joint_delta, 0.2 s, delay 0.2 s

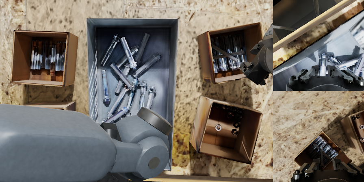R joints -94 -75 39 110 -69 32 26, 407 -217 168, 0 0 -100, -82 58 0, 28. L joints 137 77 -84 -118 13 -22 49, 226 -8 28, -15 -2 -99, 57 82 -10, 21. Camera 394 -1 836, -7 0 -100, -1 -100 0

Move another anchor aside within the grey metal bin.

R500500500500500500500501 L532489483504518499526479
